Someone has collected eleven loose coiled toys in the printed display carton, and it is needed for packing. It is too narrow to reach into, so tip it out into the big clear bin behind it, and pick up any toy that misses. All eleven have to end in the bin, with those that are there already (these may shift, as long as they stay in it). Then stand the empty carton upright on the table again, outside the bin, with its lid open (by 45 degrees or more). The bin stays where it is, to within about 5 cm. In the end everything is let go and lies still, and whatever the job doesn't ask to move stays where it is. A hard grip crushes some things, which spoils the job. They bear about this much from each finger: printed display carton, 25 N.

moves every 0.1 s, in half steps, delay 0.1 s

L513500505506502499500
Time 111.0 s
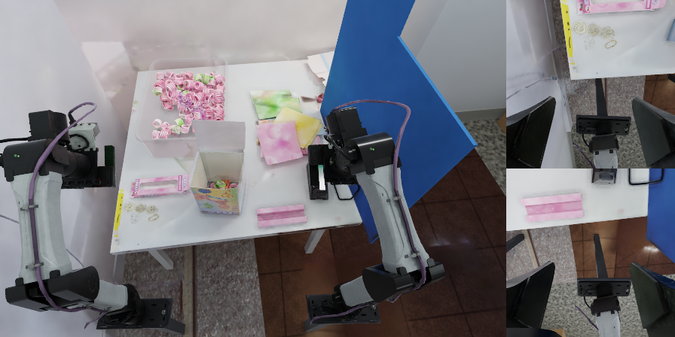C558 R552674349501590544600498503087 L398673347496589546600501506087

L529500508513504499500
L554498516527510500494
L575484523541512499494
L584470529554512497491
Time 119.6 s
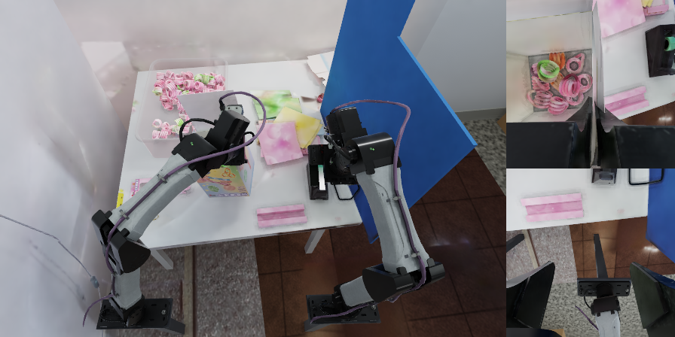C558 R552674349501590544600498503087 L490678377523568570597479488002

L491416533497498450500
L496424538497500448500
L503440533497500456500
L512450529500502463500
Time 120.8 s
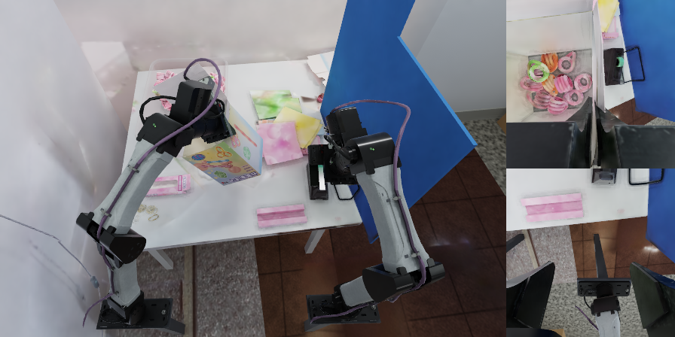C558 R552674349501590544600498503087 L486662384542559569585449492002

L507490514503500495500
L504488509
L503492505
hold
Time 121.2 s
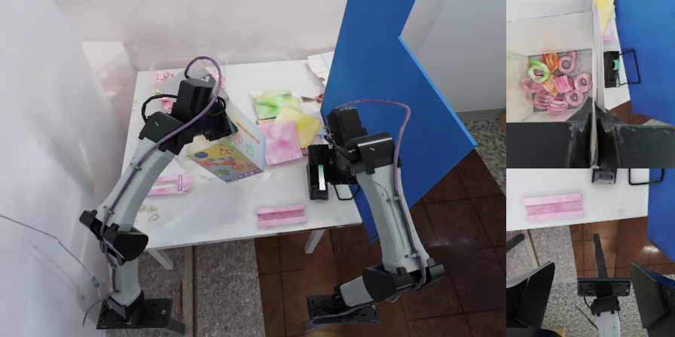C558 R552674349501590544600498503087 L487661386544557569584446492002

hold
hold
L494496509501498494500
L491492521501498488500
L478482553502496472500
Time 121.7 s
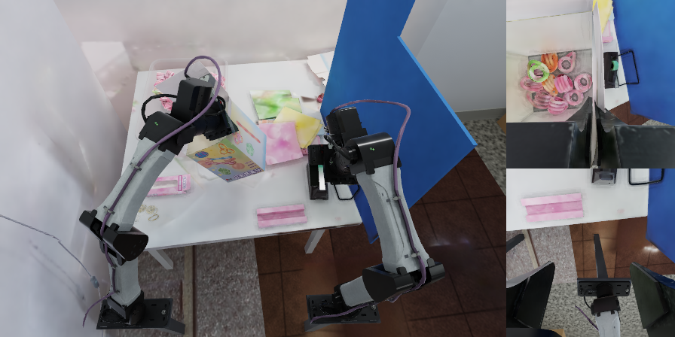C558 R552674349501590544600498503087 L487661386544556570583445492002

L471476578501494459500
L463480603503492449500
L467488616502492445500
L471500623503494441500
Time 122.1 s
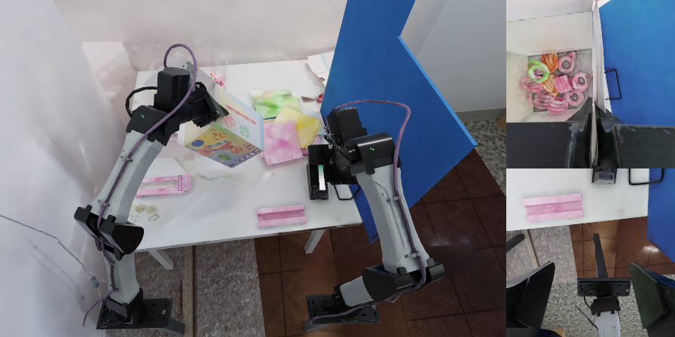C558 R552674349501590544600498503087 L478656399549546574572431496002

L473504625505496440500
L469506622507494438500
L465500621509494439500
L460494616514492437500
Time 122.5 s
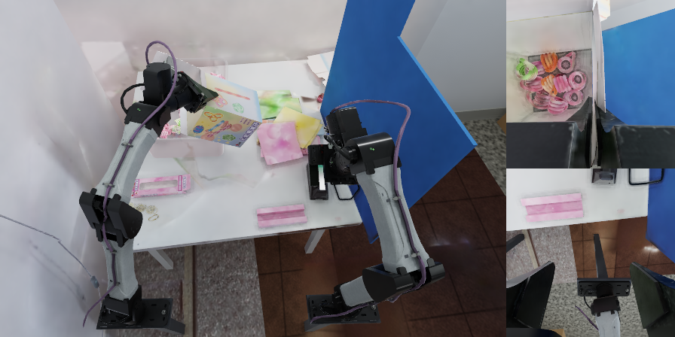C558 R552674349501590544600498503087 L469661420552532579551414501002

L457490613516490436500
L453482604516488434500
L448476597519486432500
L448464581519486432500
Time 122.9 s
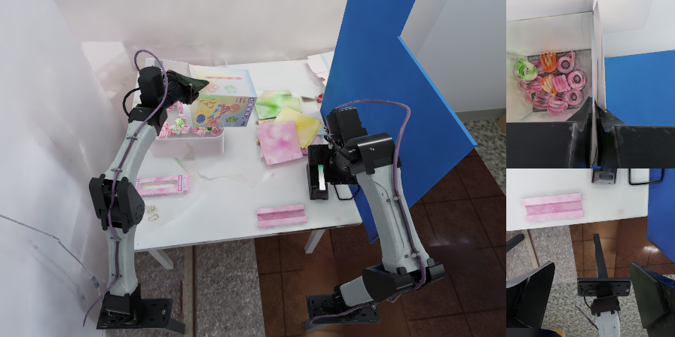C558 R552674349501590544600498503087 L460667440550515585525403502002

L446450568519484432500
L449432548520482437500
L452420534523482442500
L456420525522482447500
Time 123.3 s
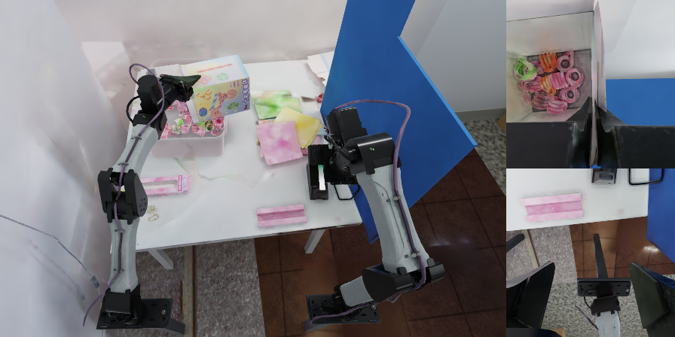C558 R552674349501590544600498503087 L452671451545501589497400502002

L456426521521482451500
L455438519518480453500
L453450518518478455500
L451458516518476457500
